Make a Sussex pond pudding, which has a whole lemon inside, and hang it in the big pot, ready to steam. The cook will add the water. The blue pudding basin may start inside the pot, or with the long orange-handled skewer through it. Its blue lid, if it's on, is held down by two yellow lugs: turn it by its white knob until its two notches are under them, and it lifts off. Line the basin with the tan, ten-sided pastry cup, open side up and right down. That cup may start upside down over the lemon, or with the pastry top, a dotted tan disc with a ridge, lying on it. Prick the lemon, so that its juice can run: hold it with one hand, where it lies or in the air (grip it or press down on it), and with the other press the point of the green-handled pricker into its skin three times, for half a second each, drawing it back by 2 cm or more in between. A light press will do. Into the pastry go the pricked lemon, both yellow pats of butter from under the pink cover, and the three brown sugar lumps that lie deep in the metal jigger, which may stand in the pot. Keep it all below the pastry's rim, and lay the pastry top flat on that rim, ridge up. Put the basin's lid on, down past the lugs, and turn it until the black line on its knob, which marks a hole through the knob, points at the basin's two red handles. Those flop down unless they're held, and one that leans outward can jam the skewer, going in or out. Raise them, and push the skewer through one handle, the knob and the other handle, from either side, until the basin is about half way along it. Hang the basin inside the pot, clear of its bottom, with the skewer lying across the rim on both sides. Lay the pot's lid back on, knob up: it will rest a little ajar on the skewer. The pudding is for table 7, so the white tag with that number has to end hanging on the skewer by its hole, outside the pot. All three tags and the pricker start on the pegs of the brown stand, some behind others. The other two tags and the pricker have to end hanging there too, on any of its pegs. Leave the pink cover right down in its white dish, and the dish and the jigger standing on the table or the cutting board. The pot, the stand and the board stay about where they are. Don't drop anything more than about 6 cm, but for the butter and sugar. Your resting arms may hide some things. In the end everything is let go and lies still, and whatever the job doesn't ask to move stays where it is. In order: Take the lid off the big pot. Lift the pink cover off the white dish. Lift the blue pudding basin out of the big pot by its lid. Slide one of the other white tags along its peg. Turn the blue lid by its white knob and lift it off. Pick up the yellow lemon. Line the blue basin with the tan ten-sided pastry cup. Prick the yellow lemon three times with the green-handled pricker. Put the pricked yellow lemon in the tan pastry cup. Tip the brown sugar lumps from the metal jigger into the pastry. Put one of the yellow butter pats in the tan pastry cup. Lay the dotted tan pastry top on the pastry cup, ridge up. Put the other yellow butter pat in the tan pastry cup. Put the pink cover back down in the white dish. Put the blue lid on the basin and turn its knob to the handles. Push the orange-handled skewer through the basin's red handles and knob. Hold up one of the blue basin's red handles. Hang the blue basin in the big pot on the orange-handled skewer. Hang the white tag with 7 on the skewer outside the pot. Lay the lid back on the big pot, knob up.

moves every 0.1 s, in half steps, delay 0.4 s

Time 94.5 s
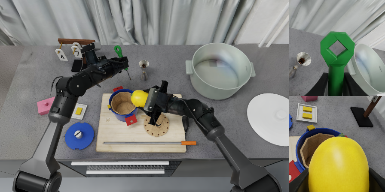C561 R497671341426552542531471590059 L484642366558539572576442471014

R500498500500500500504 L430536548525478526500
L401544565536470535500
R487500505491516500500 L378538577547462543500
R473502509482530500490 L369528582552458547500
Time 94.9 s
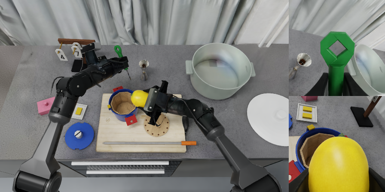C561 R497671341426552542531471590059 L483644368556538573577443471014

R460506514472546499490 L373514580555458548500
R470506520478544500504 L415504553538472534500
R466508527475552500500 L419506552536476535500
R476502528484540499490 L449502531525486526500
